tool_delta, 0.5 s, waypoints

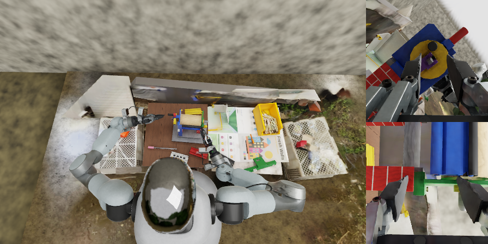R 112 1139 341, -42 5 91, 0 -100 5, 57. L -134 1083 414, 98 -16 11, -6 -76 -64, 29. Camera 1337, 0 94 33, 100 0 0

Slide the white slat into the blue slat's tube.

R467507465500500500499 L500500500500500500502
